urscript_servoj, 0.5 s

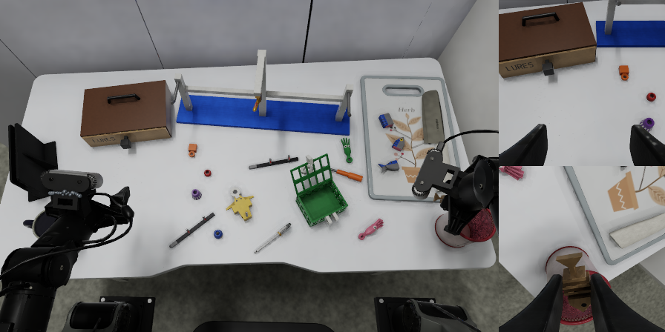R joints -9 65 -48 -8 64 -69, 215 -361 177, 19 -11 -98, 87 -45 21, 20. L joints 1 40 -31 -3 37 9, 223 291 222, 74 -8 -66, -11 -99 0, 61. Camera 3 -5 844, 40 4 -92, 0 -100 -4
servoj([-0.1626, 1.1355, -0.8360, -0.1467, 1.1142, -1.2045]) # right
rq_move(205) # right
servoj([0.0178, 0.6976, -0.5440, -0.0494, 0.6500, 0.1630]) # left
rq_move(99) # left

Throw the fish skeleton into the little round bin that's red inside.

servoj([-0.6093, 1.4098, -0.9004, -0.0381, 1.0993, -1.0047]) # right
rq_move(255) # right
rq_move(102) # left
